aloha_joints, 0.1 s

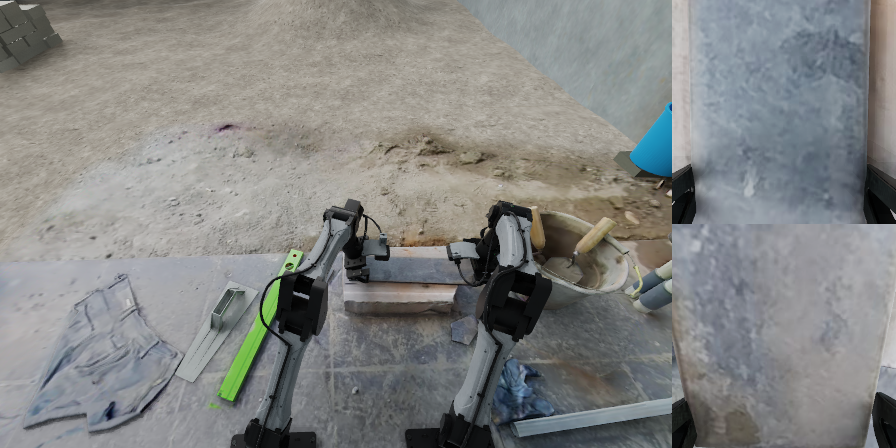R joints -24 137 129 -85 -6 -110, 424 -368 94, 0 11 -99, 100 -6 0, 98. L joints -22 142 136 -76 23 71, 446 -44 93, -4 -40 -91, -100 8 1, 92. Camera -46 44 868, 66 0 -75, -2 -100 -2
[-0.387, 2.482, 2.370, -1.334, 0.401, 1.243, 0.94, -0.413, 2.391, 2.256, -1.478, -0.102, -1.915, 0.99]

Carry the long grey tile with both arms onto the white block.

[-0.387, 2.478, 2.367, -1.335, 0.403, 1.241, 1.00, -0.414, 2.363, 2.241, -1.468, -0.092, -1.916, 1.00]
